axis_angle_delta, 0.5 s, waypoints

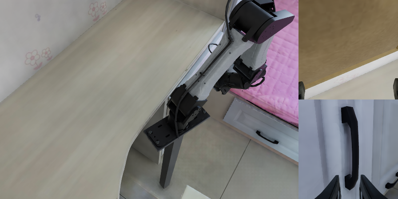R 124 -577 137, 73 6 -68, -65 -23 -72, 24. L 278 251 545, 85 0 -53, -1 -100 -1, 98. Camera -240 -36 946, 44 -30 -85, -56 -83 0

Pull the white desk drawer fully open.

right position: 3.7 -0.6 -4.5; rotation: -0.27 0.94 0.20 0.4; gripper: 2.3
